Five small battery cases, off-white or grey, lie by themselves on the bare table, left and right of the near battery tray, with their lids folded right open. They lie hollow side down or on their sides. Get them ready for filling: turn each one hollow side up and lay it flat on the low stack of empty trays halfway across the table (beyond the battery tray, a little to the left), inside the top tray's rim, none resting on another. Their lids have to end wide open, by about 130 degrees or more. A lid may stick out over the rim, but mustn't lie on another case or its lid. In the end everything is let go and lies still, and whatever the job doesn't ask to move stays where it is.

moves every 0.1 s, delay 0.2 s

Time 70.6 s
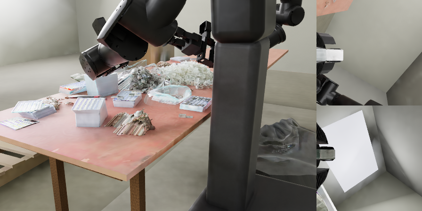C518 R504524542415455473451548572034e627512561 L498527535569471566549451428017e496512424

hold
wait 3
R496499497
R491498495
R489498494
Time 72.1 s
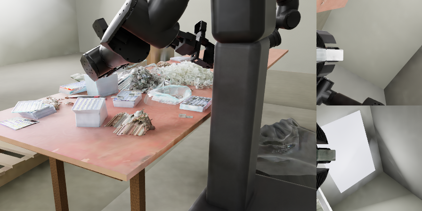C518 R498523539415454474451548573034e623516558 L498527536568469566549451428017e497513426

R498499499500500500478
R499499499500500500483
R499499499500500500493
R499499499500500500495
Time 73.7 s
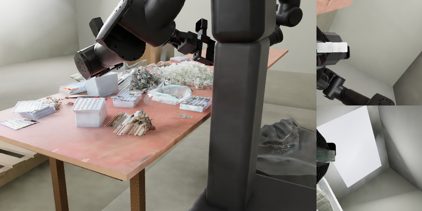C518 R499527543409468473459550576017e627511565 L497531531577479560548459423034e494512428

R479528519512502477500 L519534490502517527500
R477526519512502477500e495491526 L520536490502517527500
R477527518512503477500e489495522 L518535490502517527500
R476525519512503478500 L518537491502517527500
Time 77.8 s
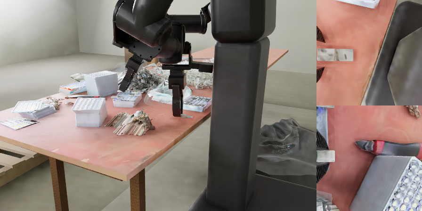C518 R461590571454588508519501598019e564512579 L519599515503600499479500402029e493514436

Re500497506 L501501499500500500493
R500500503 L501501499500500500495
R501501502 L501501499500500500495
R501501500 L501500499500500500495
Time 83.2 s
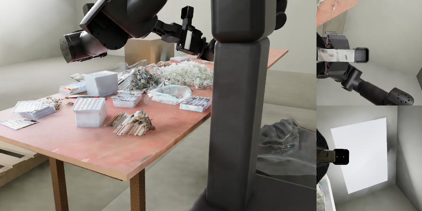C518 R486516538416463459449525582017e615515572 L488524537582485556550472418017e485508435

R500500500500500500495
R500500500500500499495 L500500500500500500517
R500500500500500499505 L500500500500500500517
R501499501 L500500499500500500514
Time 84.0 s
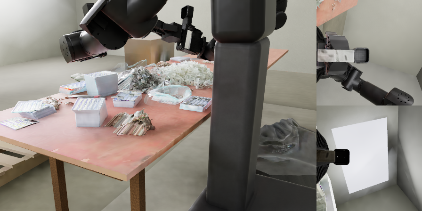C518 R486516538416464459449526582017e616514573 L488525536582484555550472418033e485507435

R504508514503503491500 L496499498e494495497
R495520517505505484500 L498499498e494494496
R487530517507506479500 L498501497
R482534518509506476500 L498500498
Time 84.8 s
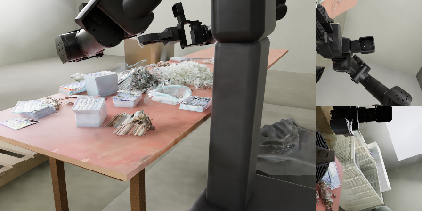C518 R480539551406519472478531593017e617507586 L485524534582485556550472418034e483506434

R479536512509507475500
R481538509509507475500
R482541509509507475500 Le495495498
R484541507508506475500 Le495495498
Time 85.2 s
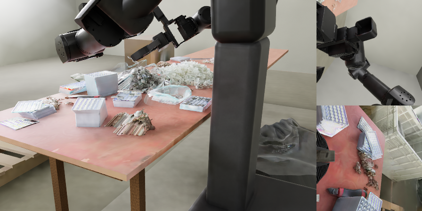C518 R472560556421561489503522598017e599513584 L485524534582484556550472418034e482505434

R485540507508506476500
R488533506507505481500e449509474
R491527504505504484500e459504477
R495518504503503489500
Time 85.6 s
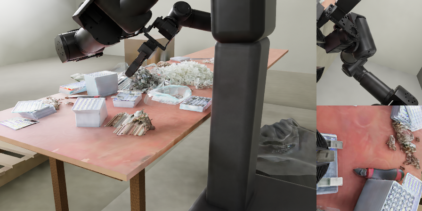C518 R468574558442581500514510598017e581517578 L485524534582485556551473418034e482504433

R497510503502502494500
R500505503501501497500
hold
hold
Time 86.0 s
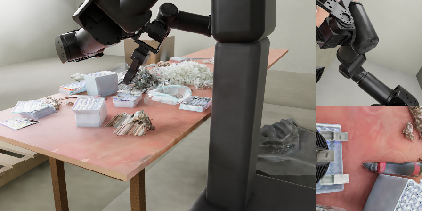C518 R466580559451587504518505598017e572518573 L485524534582485556550472418034e482504433

hold
hold
R496503501
R491506502501500500500
R489508501
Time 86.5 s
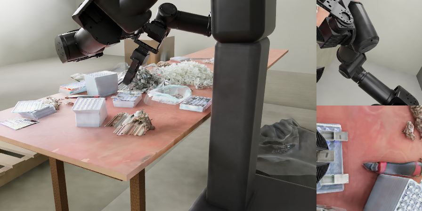C518 R465581560452587505519505598017e570517573 L485524534582485556550472418034e481504433

R490508501502500500500
R491510501
R491510500502500500500e490494506
R493510501e491494508
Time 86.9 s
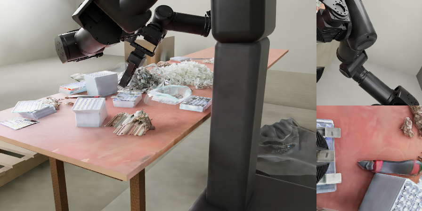C518 R461584560451587506519503598017e567516573 L485524534582485556550472418034e481504433

R496510503
R498508501502500499500
R499507500
R498506499
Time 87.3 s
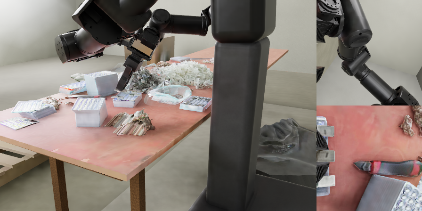C518 R460587561452587508519501598017e564515575 L485524534582485556550472418034e481504433

R499506500e497496507
R499505500e497495508
R499505503
R500504500501499500514
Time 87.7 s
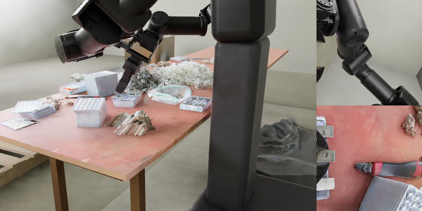C518 R459590561452587509519501598017e563514575 L485524534582485556550472418034e481504433

R500502500501500500509
R500501500500500500506
hold
hold
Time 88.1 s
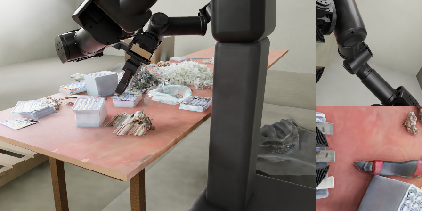C518 R459590561452587509519500598025e563514576 L485524534582485556550472418034e481504433

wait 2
R500494500
R500487500
R501480500
R503478500
R513471499500500501509
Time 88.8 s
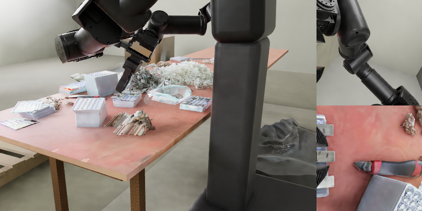C518 R459585561452587509519500598025e564514577 L485524534582485556550472418034e481504433

R521464499500500501509
R521468500500500500507e518501511
R518474500e515499510
R513484500
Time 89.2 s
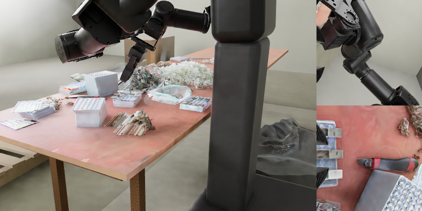C518 R466574560452588509519500598033e569514579 L485524534582485556550472418034e481504433

R508491499
R504496499
R502499500
hold
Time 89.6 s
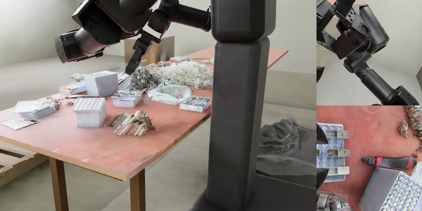C518 R470569561452587509519500598034e572514581 L485524534582485556550472418034e481504433

hold
hold
hold
hold
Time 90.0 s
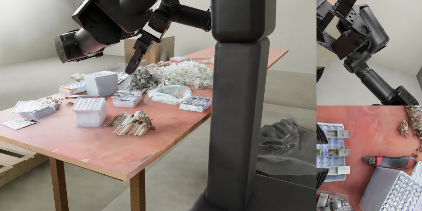C518 R470569561452587509519500598034e572514581 L485524534582485556550472418034e481504433

hold
hold
hold
hold
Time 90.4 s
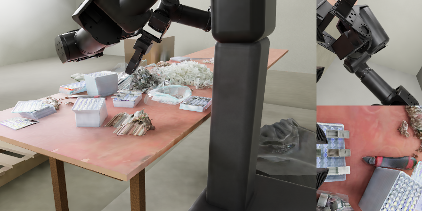C518 R470569560452587509519500598034e572514581 L485524534582485556550472418034e481504433

hold
hold
hold
hold
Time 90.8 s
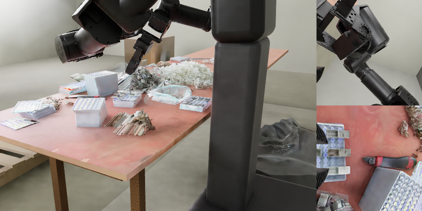C518 R470569560452587509519500598034e572514581 L485524534582485556550472418034e481504433

done
